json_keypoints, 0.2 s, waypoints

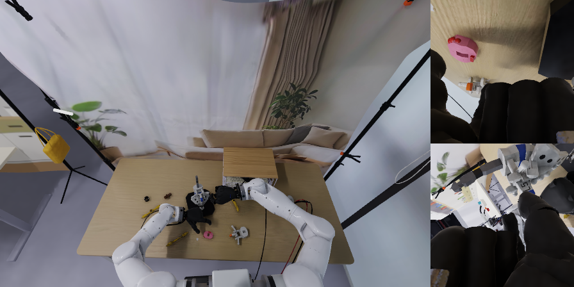R 461 26 275, 23 49 -84, 15 -87 -47, 17, tips 5 -132 204, 13 -150 195, -20 -127 106, -7 -125 94, 13 -116 90. L 377 99 51, -53 -37 -76, 52 -85 6, 62, tips -37 115 210, -17 194 209, -19 130 105, -5 128 94, 12 123 87. Camera -52 61 1270, 67 -4 -74, -5 -100 1
{"right": {"points": [433.2, -33.7, 375.9, 458.2, 41.5, 283.9, 463.5, 9.8, 266.7], "thumb": [5.0, -132.3, 204.2], "index": [12.7, -150.4, 194.6], "middle": [-20.2, -127.4, 106.3], "ring": [-6.6, -125.1, 94.3], "little": [13.5, -116.0, 89.7]}, "left": {"points": [440.7, 143.9, 141.9, 398.2, 64.0, 53.0, 355.5, 134.4, 48.4], "thumb": [-37.4, 115.2, 210.0], "index": [-17.3, 193.7, 209.5], "middle": [-19.2, 129.8, 105.3], "ring": [-4.6, 128.4, 93.9], "little": [12.0, 122.6, 87.5]}}

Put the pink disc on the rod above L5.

{"right": {"points": [433.1, -33.4, 376.1, 457.8, 42.9, 284.7, 463.5, 8.8, 266.2], "thumb": [5.5, -132.7, 203.9], "index": [12.9, -149.6, 194.0]}, "left": {"points": [442.6, 140.8, 138.8, 401.5, 61.6, 48.0, 359.0, 135.0, 43.0], "index": [-17.2, 193.5, 209.4]}}
